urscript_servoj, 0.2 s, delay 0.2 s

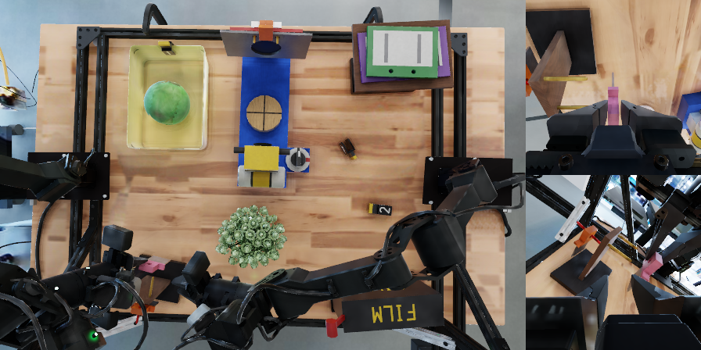R joints 26 140 112 3 24 -25, -229 175 138, 0 92 -40, 81 23 53, 24. L joints -53 79 63 -61 -17 -39, -186 254 149, 0 -35 -94, 98 -18 7, 12. Camera -14 -5 737, 3 2 -100, 2 -100 -2
servoj([0.4544, 2.4456, 1.9578, 0.0446, 0.4203, -0.4372]) # right
rq_move(178) # right
servoj([-0.9176, 1.3749, 1.0996, -1.0687, -0.3043, -0.6877]) # left
rq_move(217) # left

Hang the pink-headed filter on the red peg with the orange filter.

rq_move(177) # right
servoj([-0.9783, 1.3127, 1.1337, -1.1289, -0.3561, -0.7194]) # left
rq_move(255) # left
